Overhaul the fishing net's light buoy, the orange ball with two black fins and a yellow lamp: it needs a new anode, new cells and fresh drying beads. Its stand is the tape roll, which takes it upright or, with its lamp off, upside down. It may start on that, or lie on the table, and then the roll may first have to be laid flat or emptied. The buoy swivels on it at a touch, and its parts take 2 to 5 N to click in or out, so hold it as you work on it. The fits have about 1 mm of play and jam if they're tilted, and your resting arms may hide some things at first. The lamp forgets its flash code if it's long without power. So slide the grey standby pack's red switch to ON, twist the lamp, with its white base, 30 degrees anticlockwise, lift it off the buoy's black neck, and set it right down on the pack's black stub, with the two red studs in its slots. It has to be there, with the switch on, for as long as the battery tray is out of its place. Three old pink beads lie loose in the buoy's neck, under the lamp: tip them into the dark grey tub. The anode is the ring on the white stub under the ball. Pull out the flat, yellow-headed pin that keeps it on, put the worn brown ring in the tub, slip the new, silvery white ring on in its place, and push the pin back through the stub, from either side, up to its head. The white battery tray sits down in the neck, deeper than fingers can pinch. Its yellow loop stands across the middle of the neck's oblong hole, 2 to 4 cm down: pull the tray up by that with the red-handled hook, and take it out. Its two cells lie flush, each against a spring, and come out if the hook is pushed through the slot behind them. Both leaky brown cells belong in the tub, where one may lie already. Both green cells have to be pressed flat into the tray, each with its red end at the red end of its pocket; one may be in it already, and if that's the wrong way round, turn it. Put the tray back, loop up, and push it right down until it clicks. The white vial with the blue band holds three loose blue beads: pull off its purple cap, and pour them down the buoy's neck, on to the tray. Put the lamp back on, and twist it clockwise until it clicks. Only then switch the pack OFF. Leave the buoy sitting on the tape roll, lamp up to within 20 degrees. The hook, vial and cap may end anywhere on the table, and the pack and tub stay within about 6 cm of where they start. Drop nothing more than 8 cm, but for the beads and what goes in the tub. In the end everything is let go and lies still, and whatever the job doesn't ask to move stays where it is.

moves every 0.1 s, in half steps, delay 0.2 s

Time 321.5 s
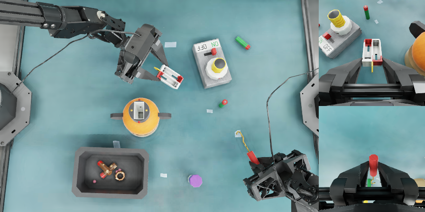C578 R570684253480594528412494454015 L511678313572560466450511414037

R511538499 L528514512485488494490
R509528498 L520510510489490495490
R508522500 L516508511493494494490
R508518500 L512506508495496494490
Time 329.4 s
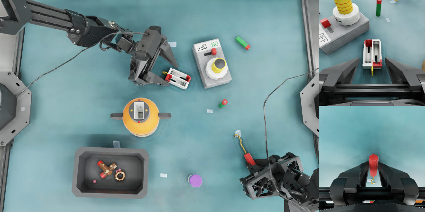C578 R571694253481594528411495455015 L517690315578552466459501409053

R497496497
R497496497499500502527
R497496497499498502527
R499496498499498502520
hold
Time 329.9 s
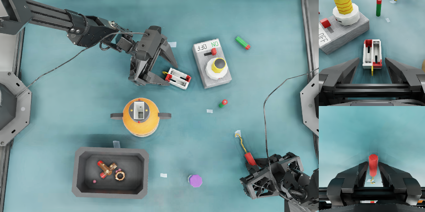C578 R571694253481594528411495455037 L517690315578552466459501409053

hold
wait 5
R499496498
hold
hold
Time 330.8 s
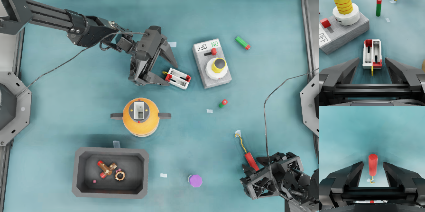C578 R571694253480594528411495454040 L517690315578552466459501409053

hold
R498478499 L491476503
R500458500 L483450509
R499444496 L483430516502496499500
R498438493 L487422523507492498500
R497458491 L503432532510480501500
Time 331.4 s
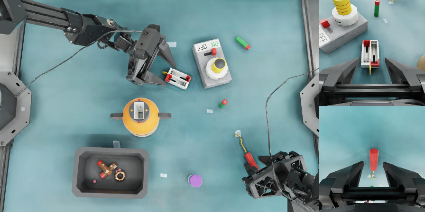C578 R571688254481594528411495455040 L514685315577553465459500409053

R495480494 L517440542512470503500
R494492492 L534448533511462505500
R493494494 L547454516509460505500
R494496492 L566458488507462504500
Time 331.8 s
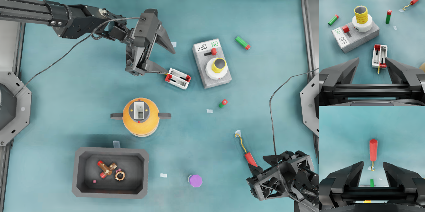C578 R572684253481594528411495455040 L516677323580558484479503402053

R494496492 L576460468505462504500
R494496492 L561466470506474502500
R493496494 L549474469504478501500
R494496492 L542482477503476503500
